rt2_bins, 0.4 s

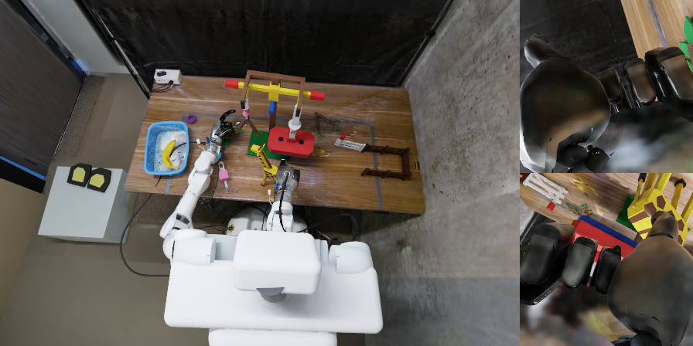R 361 -41 206, 38 -7 -92, -86 35 -38, 62, tips -34 -126 242, -32 -199 243, -7 -144 142, 13 -145 137, 32 -150 128. L 656 180 150, 41 -89 18, 85 30 -44, 95, tips -45 118 232, -49 229 232, -12 152 144, 5 158 133, 24 163 123. Camera -47 28 1254, 36 2 -93, 6 -100 0

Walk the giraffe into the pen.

0 136 138 133 130 121 118 80 128 128 128 128 128 128 128 128 128 128 128 128 128 128 128 128 128 128 128 128 128 0 128 128 128 128 128 128 128 128 128 128 128 128 128 128 128
